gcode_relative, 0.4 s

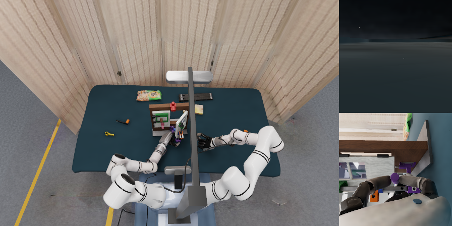R 388 -147 92, 56 83 -1, 1 -1 -100, 13, tips 14 97 113, 5 114 148, -8 78 94, -25 82 77, -43 76 77. L 374 -34 31, -4 -98 -20, 100 -4 0, 22, tips 18 96 115, 44 116 141, 34 75 79, 51 74 70, 61 80 51. Camera -129 49 1255, 51 -2 -86, -2 -100 0

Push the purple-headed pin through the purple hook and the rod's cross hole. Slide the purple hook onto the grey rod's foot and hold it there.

T1 G91 G1 X0.0 Y0.0 Z0.0 A0.0 B0.0 C0.0 S0.0
T2 G91 G1 X-0.2 Y-6.2 Z-0.4 A0.0 B0.0 C0.0 S0.0
